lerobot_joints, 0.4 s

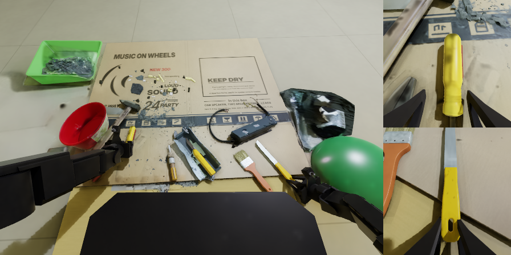R joints 3 36 20 -45 -10 31 -16, 384 -390 20, 60 37 -71, 53 -85 0, 19. L joints 30 -32 -84 44 82 10 8, 553 334 31, 67 -3 -74, -6 -100 -1, 55. Torso joints 327. Base. Camera 218 25 757, 50 0 -86, 0 -100 -1
{"right_j1.pos": 2.9, "right_j2.pos": 35.7, "right_j3.pos": 20.1, "right_j4.pos": -44.8, "right_j5.pos": -10.0, "right_j6.pos": 30.9, "right_j7.pos": -15.9, "right_grip.pos": 19, "left_j1.pos": 29.9, "left_j2.pos": -32.3, "left_j3.pos": -84.3, "left_j4.pos": 44.2, "left_j5.pos": 82.2, "left_j6.pos": 10.3, "left_j7.pos": 7.9, "left_grip.pos": 55, "t1.pos": 326.7, "forward.pos": 0.0, "left.pos": 0.0, "turn_left.pos": 0.0}

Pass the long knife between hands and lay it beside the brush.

{"right_j1.pos": 2.9, "right_j2.pos": 35.6, "right_j3.pos": 20.1, "right_j4.pos": -44.7, "right_j5.pos": -10.0, "right_j6.pos": 30.9, "right_j7.pos": -15.9, "right_grip.pos": 6, "left_j1.pos": 29.9, "left_j2.pos": -32.0, "left_j3.pos": -84.3, "left_j4.pos": 43.7, "left_j5.pos": 82.2, "left_j6.pos": 10.2, "left_j7.pos": 7.9, "left_grip.pos": 57, "t1.pos": 326.7, "forward.pos": 0.0, "left.pos": 0.0, "turn_left.pos": 0.0}
